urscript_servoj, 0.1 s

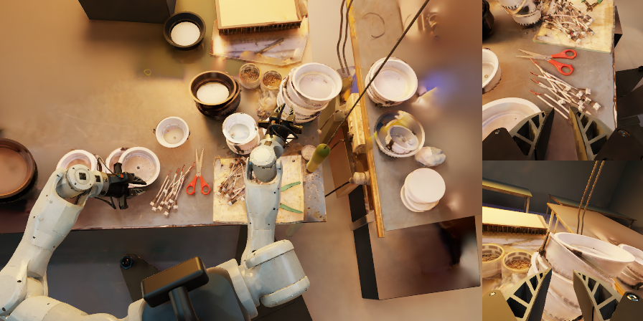R joints -87 -95 115 -105 -18 33 -11, 472 -481 172, 70 -66 -27, -62 -75 25, 24. L joints 22 -44 -8 -85 -28 16 -63, 417 65 128, -11 -60 -79, -98 18 0, 17. Camera 5 -115 1377, 28 -12 -95, -39 -92 0
servoj([-1.5154, -1.6583, 2.0102, -1.8351, -0.3089, 0.5734, -0.1981]) # right
rq_move(179) # right
servoj([0.3879, -0.7677, -0.1380, -1.4882, -0.4870, 0.2788, -1.0981]) # left
rq_move(199) # left

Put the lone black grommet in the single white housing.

servoj([-1.5435, -1.6489, 1.9747, -1.8380, -0.1193, 0.5491, -0.4072]) # right
rq_move(177) # right
rq_move(197) # left
